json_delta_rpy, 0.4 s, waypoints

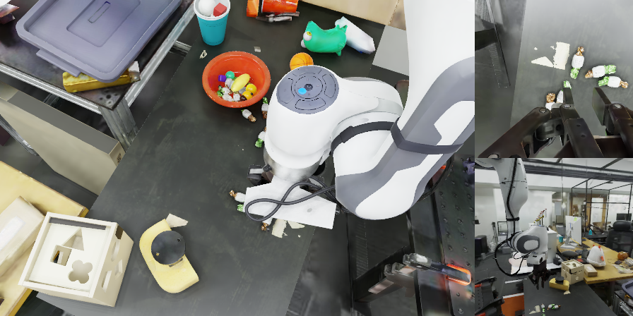R 428 -38 155, -2 0 -100, 99 -14 -2, 26. Camera 503 243 868, 2 -45 -89, -100 -7 1

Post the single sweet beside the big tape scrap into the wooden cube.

{"arm": {"position": {"x": 21.7, "y": 22.1, "z": -106.1}, "rotation": {"roll": -0.1, "pitch": -1.2, "yaw": -10.7}, "grip": 0.30}}
